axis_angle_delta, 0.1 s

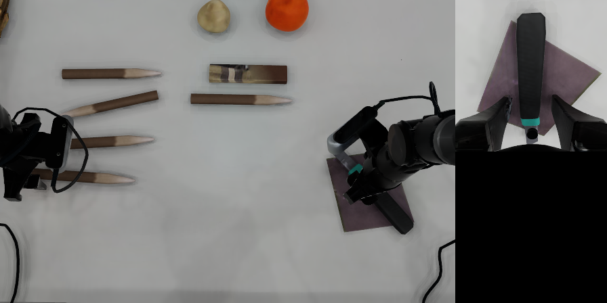R 300 -200 22, 10 7 -99, -62 78 -1, 52. L 306 355 17, 2 -9 -100, 100 -5 2, 44. Camera -12 14 861, 40 3 -92, 3 -100 -1

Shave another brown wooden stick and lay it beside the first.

right position: -0.2 -0.1 -0.4; rotation: 0.09 0.58 -0.81 0.5; gripper: 5.3
left position: -0.1 0.0 -0.2; rotation: 0.31 0.95 -0.02 0.9; gripper: 4.4
